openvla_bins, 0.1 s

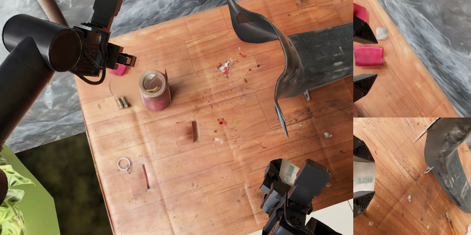R 257 120 859, 32 -36 88, 88 45 -13, 49. L -148 -158 971, 13 -10 99, 94 32 -9, 53. Camera 944, 0 -29 -96

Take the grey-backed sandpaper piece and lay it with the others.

128 128 128 128 128 128 109 128 127 126 128 128 128 134
